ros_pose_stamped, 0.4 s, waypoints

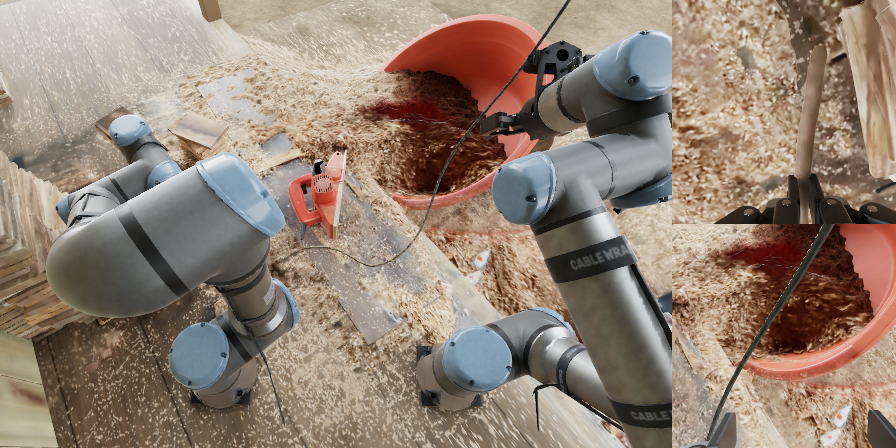R 375 -328 417, 52 0 -86, 0 -100 0, 88. L 394 432 86, 0 0 -100, -14 99 0, 10. Camera -150 14 926, 52 -1 -85, 1 -100 1
right_pose: {position: {x: 0.3751, y: -0.3280, z: 0.4171}, orientation: {x: 0.963, y: -0.001, z: 0.268, w: 0.000}}
right_gripper: {position: 0.0876}
left_pose: {position: {x: 0.3943, y: 0.4319, z: 0.0862}, orientation: {x: 0.072, y: -0.997, z: -0.001, w: 0.001}}
left_gripper: {position: 0.0104}

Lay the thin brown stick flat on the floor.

left_pose: {position: {x: 0.3980, y: 0.4317, z: 0.0692}, orientation: {x: 0.072, y: -0.997, z: 0.000, w: 0.002}}
left_gripper: {position: 0.0000}
